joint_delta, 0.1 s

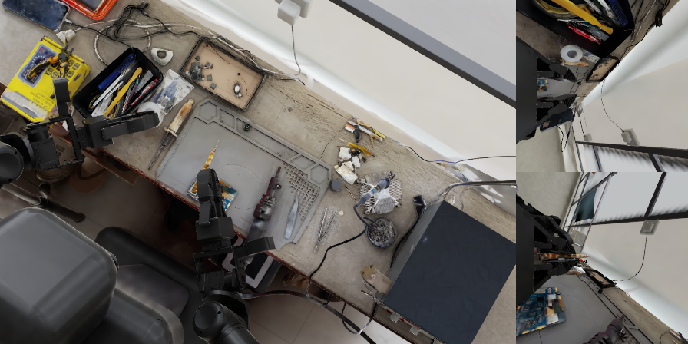R joints -5 -37 78 -94 -97 -42 26, 313 -20 107, 78 63 0, 23 -29 -93, 11. L joints 28 24 2 -111 71 30 -15, 361 146 121, 72 -64 -28, -11 -50 86, 29. Camera 219 -201 1363, 12 7 -99, 50 -87 0

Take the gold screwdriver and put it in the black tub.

R509559456527476554521495 L482490485526510505472501
